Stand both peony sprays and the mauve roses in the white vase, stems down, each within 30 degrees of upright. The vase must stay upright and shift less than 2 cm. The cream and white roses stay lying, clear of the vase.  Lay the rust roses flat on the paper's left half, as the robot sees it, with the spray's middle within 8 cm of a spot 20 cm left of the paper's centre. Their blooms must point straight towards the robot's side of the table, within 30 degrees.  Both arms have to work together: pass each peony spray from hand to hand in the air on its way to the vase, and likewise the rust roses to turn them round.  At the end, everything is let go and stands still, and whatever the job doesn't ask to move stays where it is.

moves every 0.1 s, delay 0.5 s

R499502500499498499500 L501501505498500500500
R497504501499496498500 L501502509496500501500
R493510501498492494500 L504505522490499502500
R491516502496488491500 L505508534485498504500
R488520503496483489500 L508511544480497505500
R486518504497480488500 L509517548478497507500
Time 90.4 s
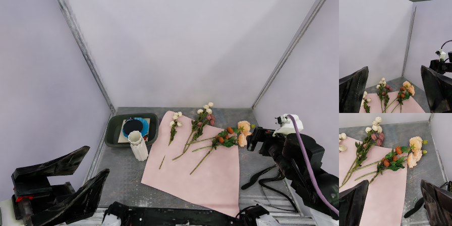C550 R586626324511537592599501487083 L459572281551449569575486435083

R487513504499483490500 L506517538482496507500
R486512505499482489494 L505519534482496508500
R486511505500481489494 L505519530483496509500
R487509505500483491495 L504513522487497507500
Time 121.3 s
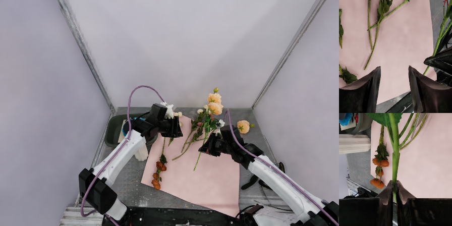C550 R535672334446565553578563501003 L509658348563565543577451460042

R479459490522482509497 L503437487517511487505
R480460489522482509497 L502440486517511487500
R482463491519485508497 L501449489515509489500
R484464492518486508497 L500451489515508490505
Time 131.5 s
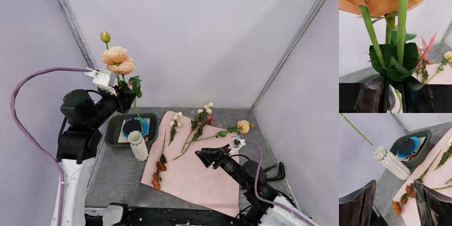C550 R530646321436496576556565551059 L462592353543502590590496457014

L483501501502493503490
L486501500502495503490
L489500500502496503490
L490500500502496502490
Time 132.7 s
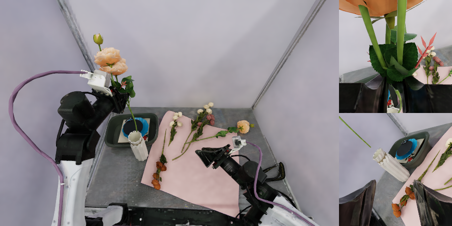C550 R531646321437495578557565550059 L456593354534501594594499466014

hold
hold
R501503502497501500500 L500503500
R502505504496502500500 L499505500
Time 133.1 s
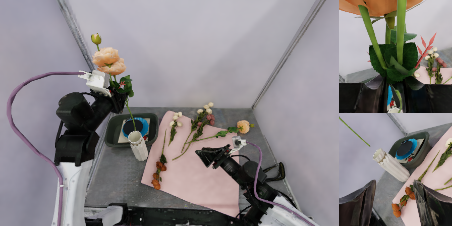C550 R531646321437495578557565550059 L455592354533500594594500467014

R505511510491505499500 L498510500498501500490
R507515514487507499500 L496513499
R511520521481511499500 L496517499
R515519526479514499500 L497521498500503501490
R518517529478516500500 L499523498501503501490
R519519528477517500500 L500525499501503501490
R519521527476517499500 L501530499502504501490
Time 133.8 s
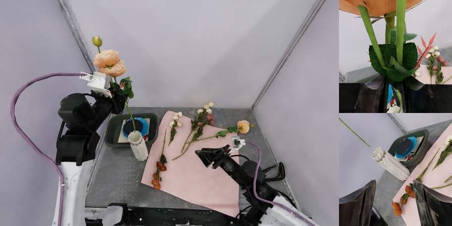C550 R531649322437501578558568546059 L453595355531502595595500469014

R519520526477517499500 L501533500502504501490
R516512520483514500500 L501522500503503501490
R516512518484513500500 L503521500503503501490
R516512518484513500500 L504522500504503501490
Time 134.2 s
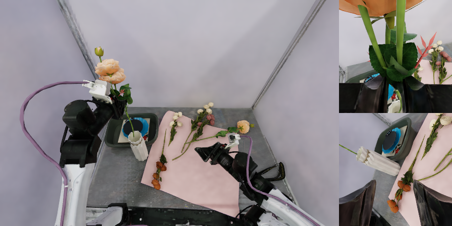C550 R534658330447521582563574522059 L451606355531506595595499469014

R515508519486513499500 L503525499503503501490
R515511519485513499500 L503530499502503501490
R515512518485513499500 L503529500503503501490
R515510518486513499500 L504529499502503501490
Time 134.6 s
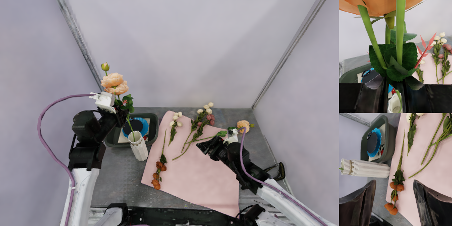C550 R537665335457539582566576499059 L450617355531508595595499469014

R516512519485513498495 L505531498502503501490
R517513519484513498495 L506531497503502501490
R517511518485513498500 L507528497503502501490
R517514519483514498500 L507529497502502501490
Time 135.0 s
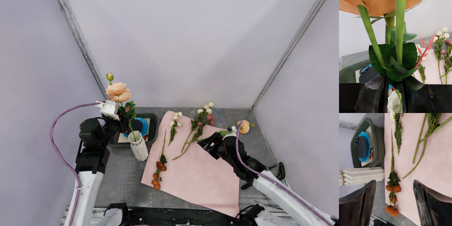C550 R540670340465552578565574481059 L450629354531509594595500468014

R517517518481514498500 L506529498503502501490
R515512515485512498500 L506522499503502501490
R517515515483513498500 L506519499502502501490
R518517514481513498500 L506514500
